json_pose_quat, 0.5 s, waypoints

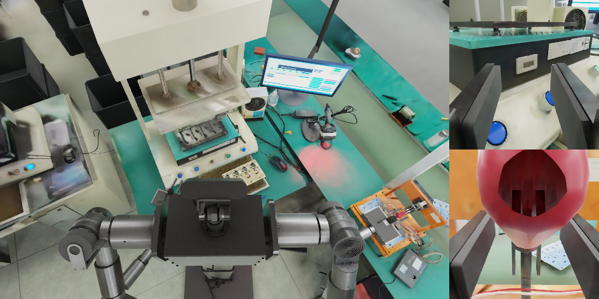R 137 -840 218, 40 -91 15, -92 -40 0, 36. L 342 203 118, 93 -36 7, -36 -93 0, 26. Camera -172 -17 1401, 48 -2 -88, -1 -100 1
{"right": {"position": [0.137, -0.840, 0.218], "rotation": [0.412, 0.546, -0.359, 0.635], "gripper": 0.036}, "left": {"position": [0.342, 0.203, 0.118], "rotation": [0.134, 0.671, -0.126, 0.718], "gripper": 0.026}}

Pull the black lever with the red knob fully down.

{"right": {"position": [0.132, -0.807, 0.215], "rotation": [0.407, 0.561, -0.347, 0.632]}, "left": {"rotation": [0.134, 0.671, -0.125, 0.718]}}
